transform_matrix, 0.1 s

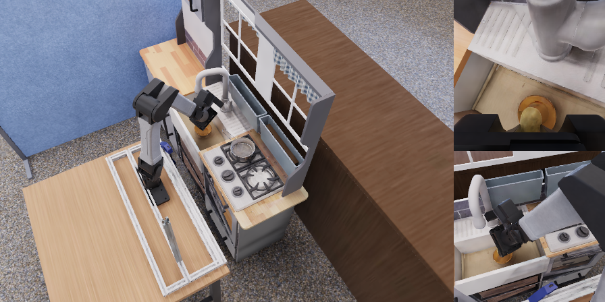R 297 199 -38, 39 43 -82, 39 -88 -27, 28. Camera -66 -733 1209, 27 50 -83, 88 -47 0
matrix: 0.833 0.394 0.388 0.297 0.215 -0.877 0.429 0.199 0.510 -0.274 -0.816 -0.038; gripper: 0.028

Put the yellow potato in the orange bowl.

matrix: 0.844 0.395 0.362 0.300 0.231 -0.878 0.420 0.203 0.484 -0.271 -0.832 -0.052; gripper: 0.022
